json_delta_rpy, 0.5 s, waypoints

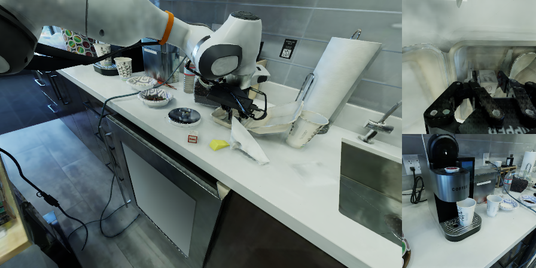R 737 -456 22, 34 2 -94, -7 100 0, 42. Camera 207 -676 326, 66 47 -58, 63 -77 10

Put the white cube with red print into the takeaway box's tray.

{"arm": {"position": {"x": 2.5, "y": -3.4, "z": 11.4}, "rotation": {"roll": 0.1, "pitch": -0.9, "yaw": 0.5}, "grip": 0.48}}
